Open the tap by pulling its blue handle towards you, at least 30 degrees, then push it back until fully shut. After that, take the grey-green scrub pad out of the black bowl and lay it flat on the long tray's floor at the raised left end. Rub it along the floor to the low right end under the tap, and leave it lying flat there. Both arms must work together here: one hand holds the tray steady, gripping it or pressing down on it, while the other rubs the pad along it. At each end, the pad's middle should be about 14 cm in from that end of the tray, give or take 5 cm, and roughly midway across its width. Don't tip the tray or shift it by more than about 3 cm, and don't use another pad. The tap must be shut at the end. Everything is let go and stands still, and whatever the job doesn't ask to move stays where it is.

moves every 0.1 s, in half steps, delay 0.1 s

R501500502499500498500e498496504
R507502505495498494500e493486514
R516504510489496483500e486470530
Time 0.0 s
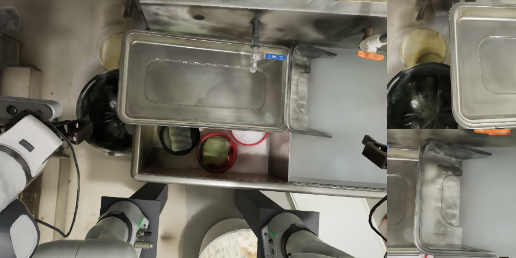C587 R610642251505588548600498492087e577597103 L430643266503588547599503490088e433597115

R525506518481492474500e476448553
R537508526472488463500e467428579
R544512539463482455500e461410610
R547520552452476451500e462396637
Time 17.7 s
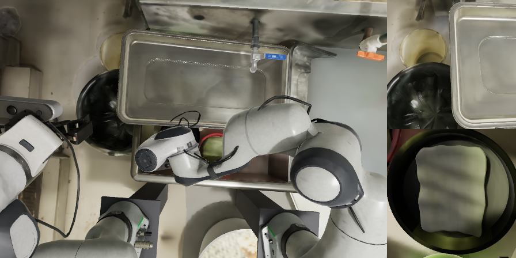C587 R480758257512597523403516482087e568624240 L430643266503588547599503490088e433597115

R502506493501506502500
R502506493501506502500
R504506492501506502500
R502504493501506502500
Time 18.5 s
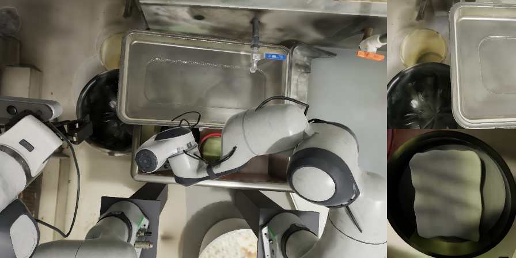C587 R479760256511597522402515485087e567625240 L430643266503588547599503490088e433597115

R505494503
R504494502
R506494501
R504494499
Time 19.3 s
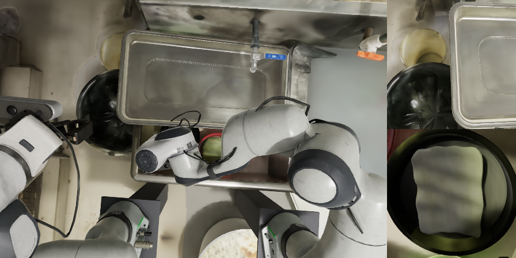C587 R480759257511597523402515485087e567624239 L430643266503588547599503490088e433597115

hold
hold
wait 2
R501528502
R501558504500498500500
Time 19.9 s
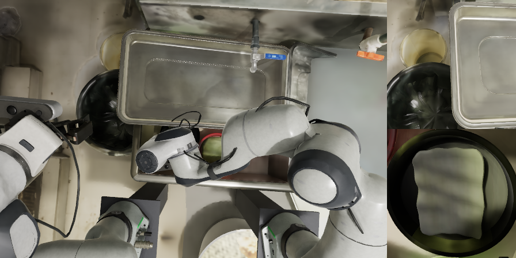C587 R480759256511597523402515485087e567624239 L430643266503588547599503490088e433597115

R500584503
R493600504501494502500
R485610504503494503500
R481618502503494503500
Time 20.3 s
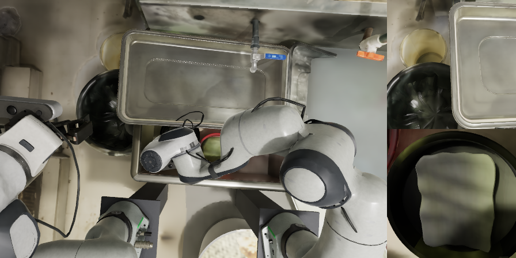C587 R483768256512596524403517484087e564628240 L430643266503588547599503490088e433597115

R478622502503494503500
R478622502501494504500
R478594502501496504500
R480588501
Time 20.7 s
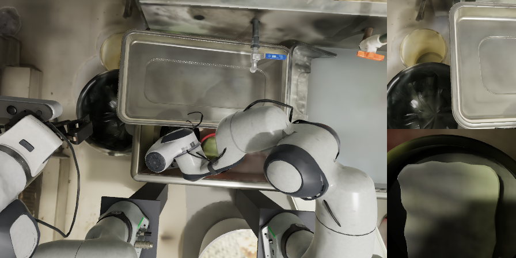C587 R483782256512596525403517482087e561636241 L430643266503588547599503490088e433597115

R482578500
R482570500
R483566498
R486564499
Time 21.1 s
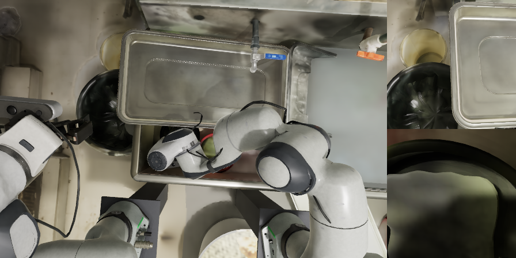C587 R483789256511596525403516482087e559642241 L430643266503588547599503490088e433597115

R486552499
R487546500
R486540499
R494534499
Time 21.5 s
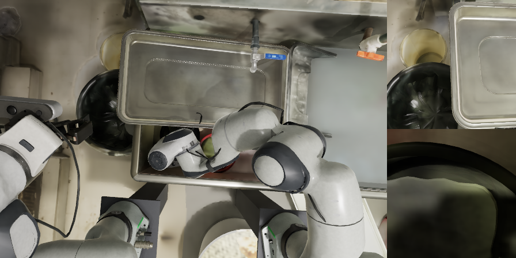C587 R483792256511596525403516482087e558645241 L430643266503588547599503490088e433597115

R500532500
R506532501
R510530500
R513530500501498502500
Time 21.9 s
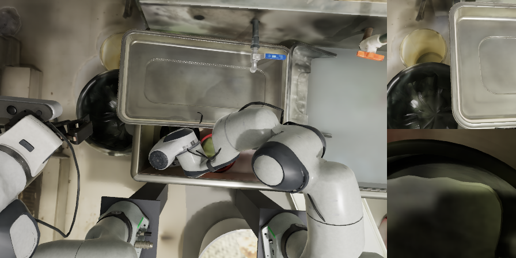C587 R484793257511596525403516482087e559645241 L430643266503588547599503490088e433597115

R512528498
R509524495
R505522493
R501522492
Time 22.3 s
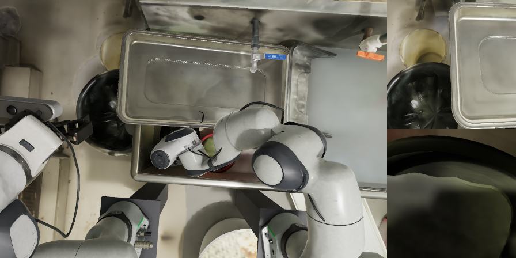C587 R485794258512596526403517482087e559646241 L430643266503588547599503490088e433597115

R501520492
R501520492
R502520490
R500518490
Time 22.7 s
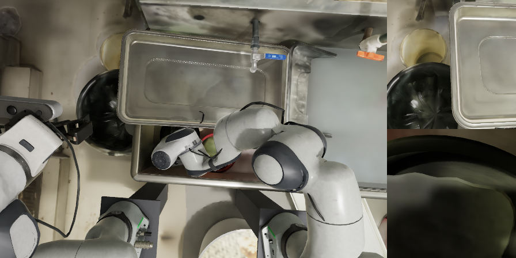C587 R486795258511596527403517481087e559647241 L430643266503588547599503490088e433597115

R496510493
R493504495
R493500498
R494498502
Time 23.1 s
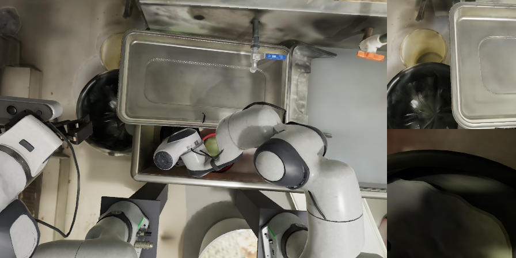C587 R486797256510596525403515481087e561649242 L430643266503588547599503490088e433597115

R497498505
R499498506
R501500504
R501500504
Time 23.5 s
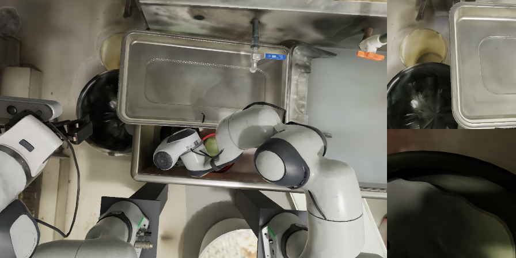C587 R485796256510596525403515481087e561649242 L430643266503588547599503490088e433597115

R503500503
hold
hold
hold
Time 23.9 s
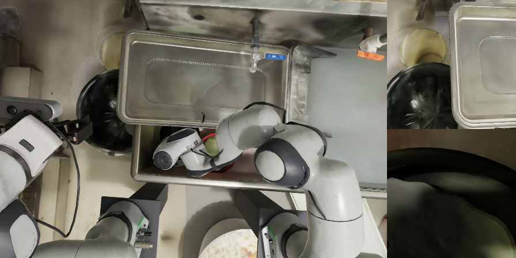C587 R485796257510596526403515482087e561649242 L430643266503588547599503490088e433597115

hold
hold
hold
hold
R500494500502498499489
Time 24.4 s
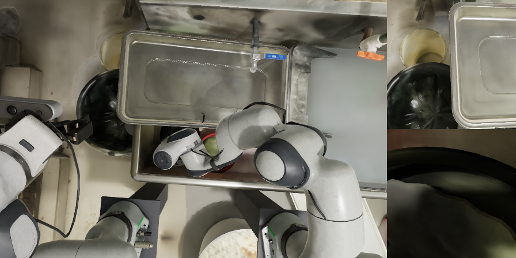C587 R485796257510596526403515482087e561649242 L430643266503588547599503490088e433597115

R502488499502498499489
R502482499502498499479
R506478498500498497488
R509472498499498498479
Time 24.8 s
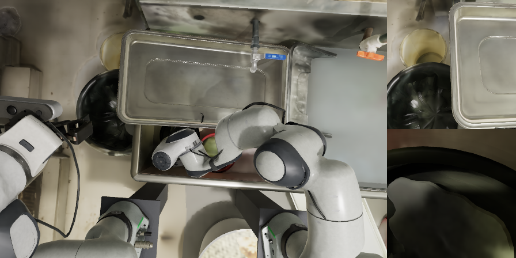C587 R485795257511596527403516482067e560648242 L430643266503588547599503490088e433597115

R510472497499498498488
R515472496497500500479
R518472493497500500487
R519470492496502498479
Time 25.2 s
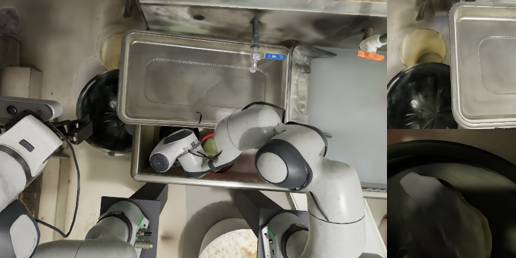C587 R484791258511595529403517480045e560645242 L430643266503588547599503490088e433597115

R521468491494502499487
R521464488494504499460
R520460484492504499465
R520452481492504499467
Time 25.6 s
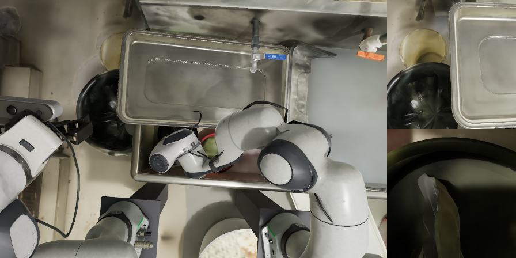C587 R484787259512595530404518481023e561642242 L430643266503588547599503490088e433597115

R518442478492502499476
R523416471490500498477
R529392466489500496477
R530374457489498496477
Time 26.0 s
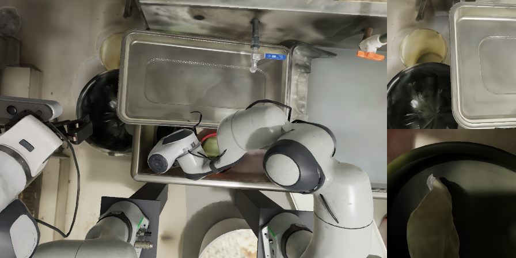C587 R483781256511596527403516480023e564637242 L430643266503588547599503490088e433597115

R530364452491498495490
R531366443492498496490
R530370439493498495490
R531376436493498495490
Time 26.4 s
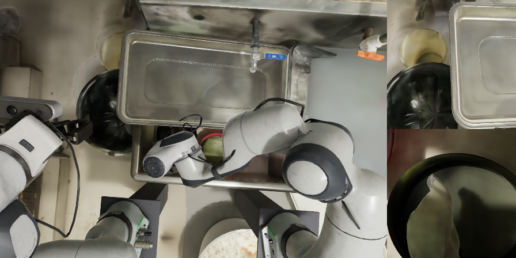C587 R482763250509597524404515478023e568626240 L430643266503588547599503490088e433597115

R530378439494496492490
R530378445495498494490
R531378449495498494490
R531376456496500495490
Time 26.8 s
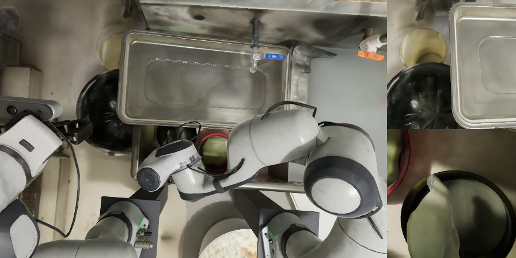C587 R481747242510597521404515476023e572615237 L430643266503588547599503490088e433597115

R532376463496500495490
R533376471498502494490
R534376475498502494490
R531376477499502496490
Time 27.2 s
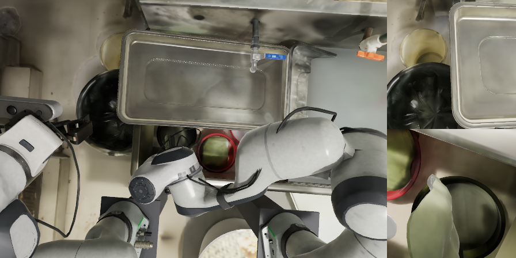C587 R481729237510598519404514475022e577605232 L430643266503588547599503490088e433597115

R530376480
R530414486
R531452490501502494490
R529484494499502493490
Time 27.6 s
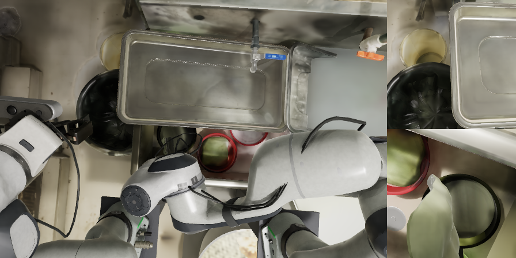C587 R481714236509598519404514475022e582598227 L430643266503588547599503490088e433597115

R525496493498502494490
R521496494499504496490
R519496495
R517494499
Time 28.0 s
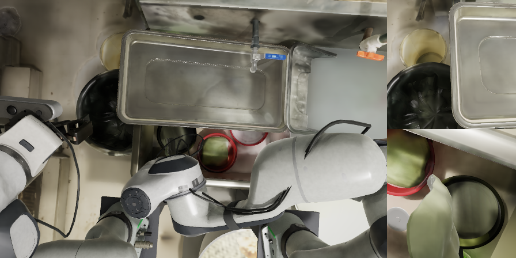C587 R483714235511598518404515476022e582596226 L430643266503588547599503490088e433597115

R513494503
R505494503
hold
hold
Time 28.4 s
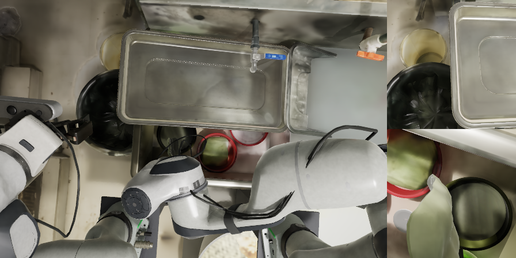C587 R485713235513597519404517477022e582594224 L430643266503588547599503490088e433597115

R496502498
R496504498
R499504498
R499504498
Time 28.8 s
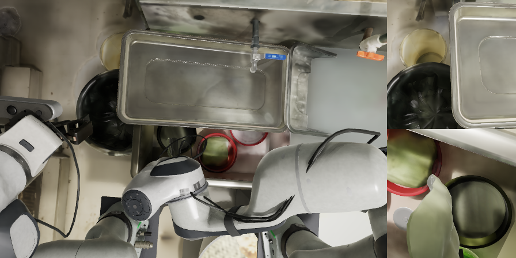C587 R485713235512597520404517477022e582593223 L430643266503588547599503490088e433597115

R499504498
R496504498
R496502498
R496502498
R491500518 L498522520495502494482
R485496538 L496542542488502489482
R478494559 L497562562485504484482
R479494551 L500556560486504486500
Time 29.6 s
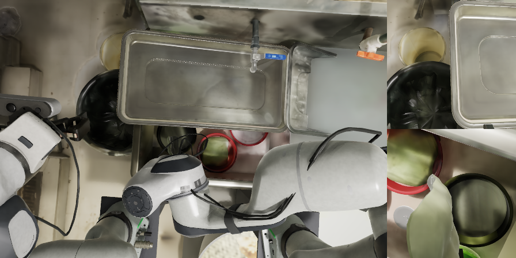C587 R485713239512597520404517477022e582593223 L428647268505589545600500490070e432593119

R475496552497502500490 L505558566482506484500
R472498551 L507556572482508481500
R470498558497504497490 L505558579481508480500
R474500544 L505544566485506484500
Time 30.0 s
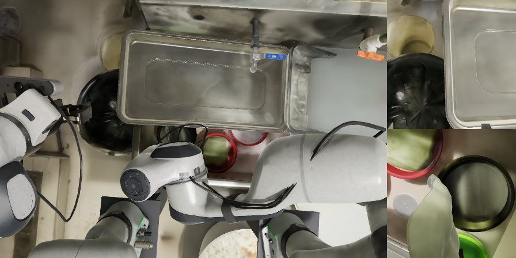C587 R483712248512597520404516478022e582594224 L428656276512592537599491489070e429583132

R477500545499504496490 L502548568485506484500
R478502549499504496490 L504552571485506484500
R478502559499504496490 L502558578484506480500
R482502548498504494490 L502546566487506485500
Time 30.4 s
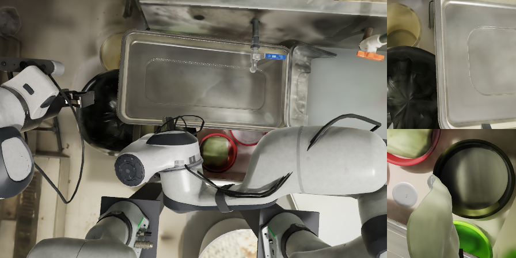C587 R481711256512597521404516479022e580597226 L428664284520593530598483488070e425575147

R481504549498504494490 L500550570486506486500
R481506552498504494490 L501554574485506484500
R480508561498504494490 L501560580483506483500
R484508547499504496490 L499550565487504487500
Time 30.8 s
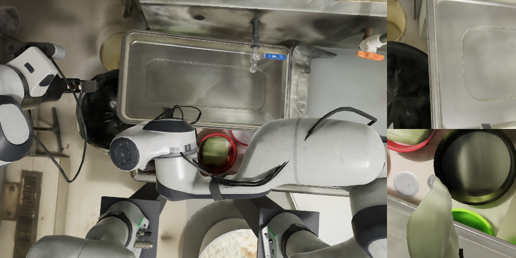C587 R479710264513597521403517481022e578599228 L427672292528593523596474488070e424571164

R484510550499504496490 L498554567484506487500
R483510552498504494490 L500556570483506486500
R482510564499504493490 L500560575482506481500
R485512551499504493490 L497548562484506487500
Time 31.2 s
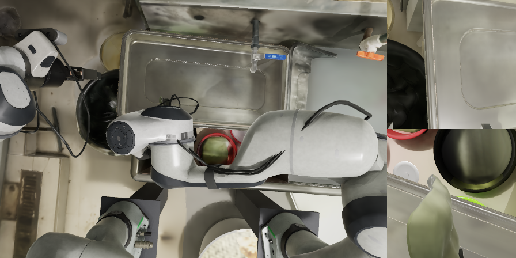C587 R478709272514597521403517482022e576602229 L427680301535592516594467489070e427570182

R483514552501504494490 L495554566484506487500
R483514555501504494490 L499556571483506486500
R484512565501504494490 L499562578483506483500
R487512554499504493490 L496550565487506487500
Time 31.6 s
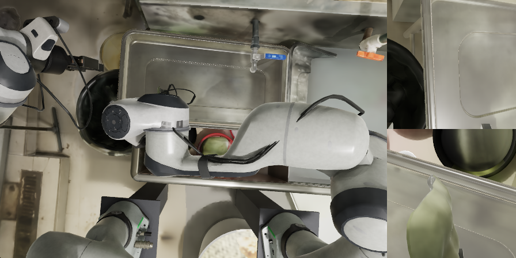C587 R476709280514597520403518484022e573605231 L427688308542590508591459490070e431572200

R487516557499504493490 L490556567487506487500
R486518558501504492490 L490558570485506484500
R485518567501504492490 L488562574484506480500
R487518554502504493490 L489550563487504485500
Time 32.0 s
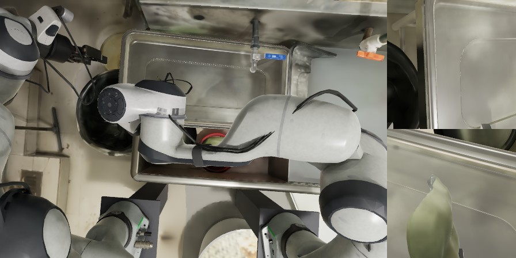C587 R475708288515597520403518486022e570608233 L426696316547588501588453492070e435580217

R487526557502504493490 L495560566486506483500
R490532560502504493490 L505564566485506481500
R490536570502504490490 L509570570484506477500
R492534556502502490490 L504554559488504482500
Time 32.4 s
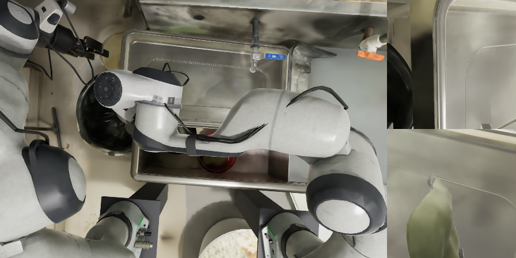C587 R473709296515597520402518487022e567612234 L426705324553584492584446494070e435590231

R492544553502504490490 L514564545493504488500
R492554553502504490490 L529568533498502491500
R494560559502504490490 L546570527499502493500
R498554548502504490490 L538550521502502493500
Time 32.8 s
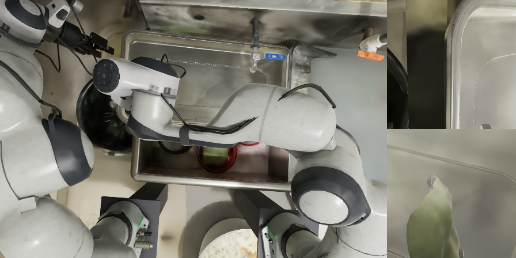C587 R472713303516597520402519489022e563618236 L429716328556582488582443496070e434599241

R499566550502504490490 L531538519503500495500
R499580552502502490490 L524526514503500495500
R501574546502502490490 L519516513
R501570533504502492490 L522516511
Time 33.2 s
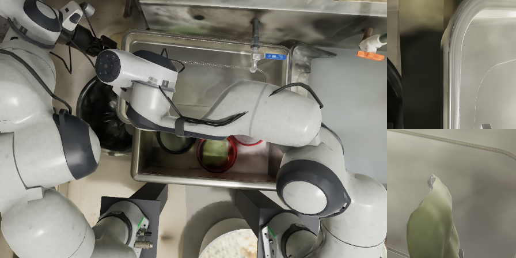C587 R471720309517596520402520490022e559624237 L433721328557581487582442496070e434602243

R500562518504502492490 L526520510
R500552513504500492490 L529524507
R500544510505500493490 L531528506
R500540510505500493490 L528526503
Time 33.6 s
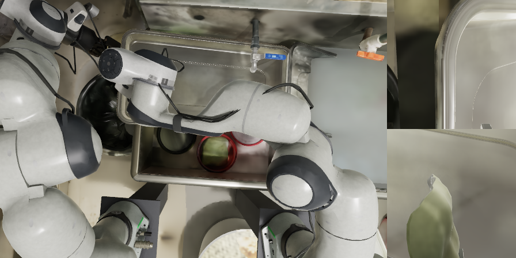C587 R471725311518596519403520490022e557629237 L436724329557581487581442495070e435603244

R502538509505500493490 L527524501
R502534509505500493490 L520518499
R501532507505500493490 L516510500
R491532508503500495532 L510506500
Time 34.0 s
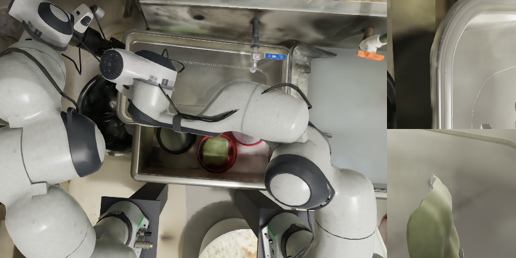C587 R471726311518596519403520490022e556630238 L438726329557581487581442495070e436604244

R481532505502500496532 L508504501
R473532502500500497532 L508504501
R472528500500500497523 L508504501
R473526502499502498512 L507502499503498497486
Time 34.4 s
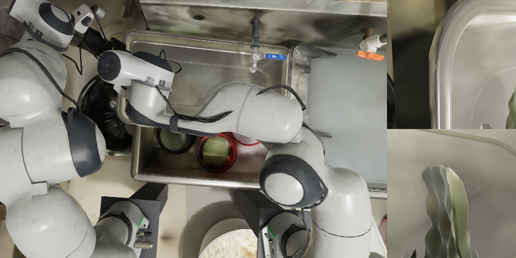C587 R467728311517597519402519490054e554632237 L439727329558581488581441495070e436604244

R476526502 L506502498502498499486
R477526501 L503498497500500500473
R477526498496502495500 L502496499500500500485
R481526495496502495500 L500494500501500502460
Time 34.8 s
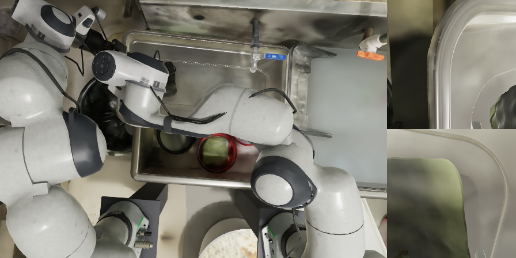C587 R462729311515597519402517490054e550636236 L439727329558581488581441495044e436604244

R483524496496502495500 L497494500501500502460
R488524495495502497500 L499494498500500500460
R489522493493502495500 L500494497500500500473
R491522492493502495500 L490500498500500503485
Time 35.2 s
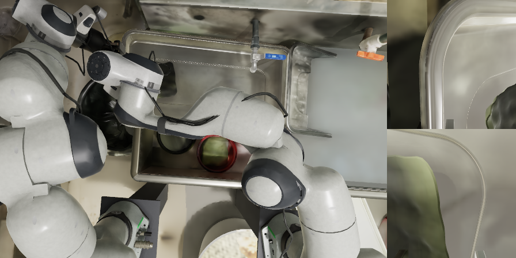C587 R459730311514597519402516490054e546639234 L440727329559580488580441495016e437604244

R491522489493502495500 L490500498500500503484
R493522488493502495500 L490500498500500503484
R499522486493502495500 L490500498
R504520486493502495500 L490500498
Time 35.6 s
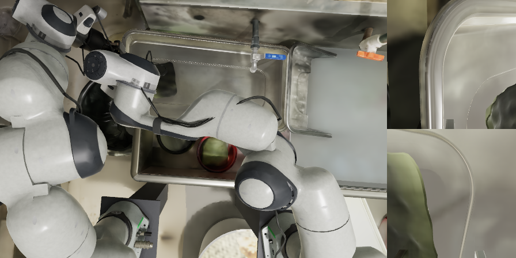C587 R456731311514597519402516489054e543641233 L440727329559580488580441495016e437604244

R508518488493502495500 L490500498
R511516488493502495500 L490500498
R510516487493502495500 L490500498
R505514488495502497500 L492500499
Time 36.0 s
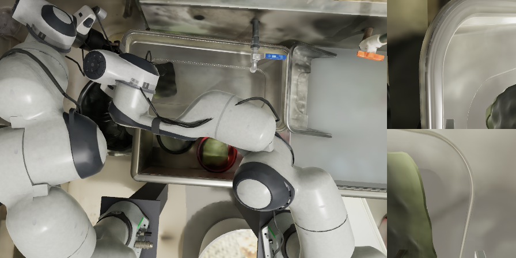C587 R457732311516597518402518490054e542643233 L440727329558580489580441495016e437604244

R501512489 L492500499
R498506491 L492500499
R499500496 L494500499
L494500499
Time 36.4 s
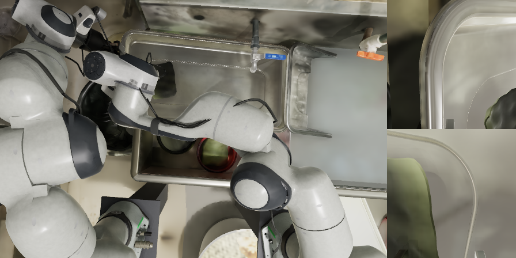C587 R457733310517597516402518490054e542644232 L440727329558581489581441495016e436603244

L494500499
hold
hold
hold
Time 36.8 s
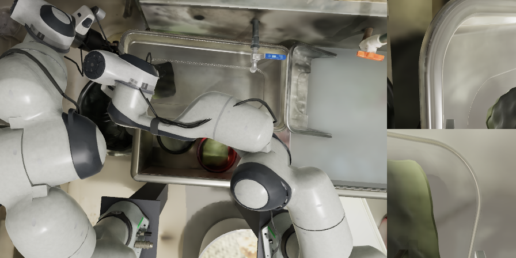C587 R457733310516597516402518490054e542644232 L439727329557581489581442495016e436603244

L503502500
L506502501
L506502501
L506502501
R512502495 L506502501
R521504491501496502500 L506502501
R530506486 L506502501
R537506485503494500500 L506502501
